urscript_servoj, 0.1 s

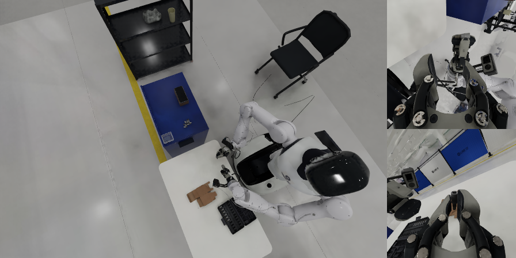R joints -63 -22 10 -99 -2 -4 -76, 373 -325 187, 98 11 17, 19 -82 -54, 10. L joints 28 -94 -32 -65 -12 32 -53, 386 -229 215, -11 -81 -58, -1 -58 82, 42. Camera 641 -246 1531, -15 -27 -95, -88 48 0
servoj([-1.1034, -0.3857, 0.1663, -1.7341, -0.0316, -0.0717, -1.3247]) # right
rq_move(233) # right
servoj([0.4861, -1.6358, -0.5513, -1.1385, -0.2100, 0.5594, -0.9254]) # left
rq_move(161) # left

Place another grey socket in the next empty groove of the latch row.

servoj([-1.1094, -0.4218, 0.1652, -1.7164, -0.0400, -0.0654, -1.3514]) # right
rq_move(255) # right
servoj([0.4988, -1.6617, -0.5572, -1.1155, -0.2121, 0.5657, -0.9032]) # left
rq_move(159) # left
